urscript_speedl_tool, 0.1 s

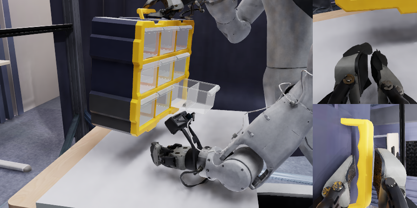R -30 5 985, -88 35 -32, -43 -88 19, 22. L -6 373 786, -81 8 58, 58 0 81, 0. Camera 429, 0 29 96, 100 0 0

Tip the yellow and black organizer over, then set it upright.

speedl(in_tool([0.000, 0.000, 0.000, 0.00, 0.00, 0.00]), a=5) # right
rq_move(255) # right
speedl(in_tool([0.000, 0.000, 0.000, 0.00, 0.00, 0.00]), a=5) # left
rq_move(255) # left
